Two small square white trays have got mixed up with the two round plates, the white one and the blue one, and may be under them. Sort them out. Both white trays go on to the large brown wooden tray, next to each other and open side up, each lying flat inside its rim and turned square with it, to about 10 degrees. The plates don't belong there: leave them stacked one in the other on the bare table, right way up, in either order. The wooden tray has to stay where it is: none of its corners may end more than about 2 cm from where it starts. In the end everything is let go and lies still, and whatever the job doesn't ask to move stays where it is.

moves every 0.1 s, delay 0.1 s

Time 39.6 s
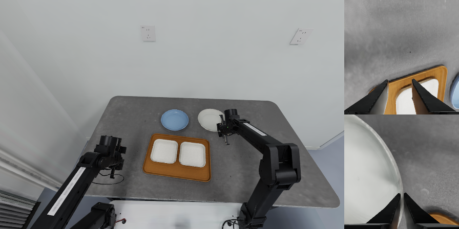C547 R573679380493587549512550414004 L441666332508587549515450585026

R501497501
R502497502
R502497502
R502497502
R502497502
R502497502
R502497502
R502497502
R501497502
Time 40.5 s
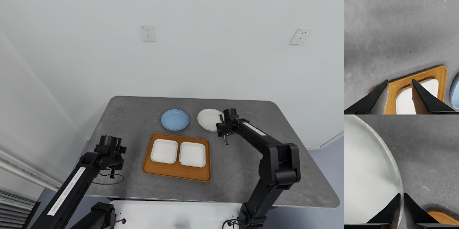C547 R572678380493587549512549414004 L441666332508587549515450585026

R501498501
hold
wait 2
R490498503500499500497
R480498505500498500497
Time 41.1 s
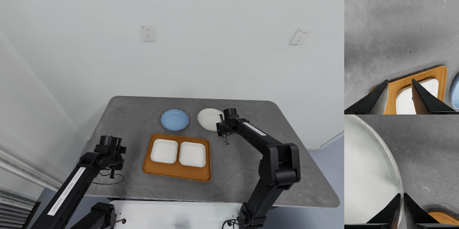C547 R572678380494587549511550414004 L441666332508587549515450585026

R459499510499493500497
R445502511498490500497
R434502513498488500497
R432502514497488499497
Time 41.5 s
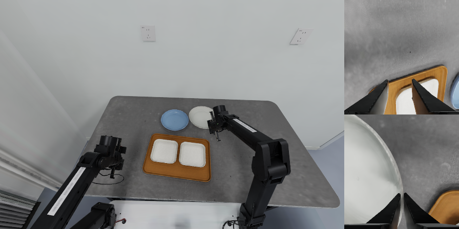C547 R556677385489587549520550416004 L441666332508587549515450585026

R431503514497487499497
R431505513497487499497
R439511511497489498497
R447518509497490498497
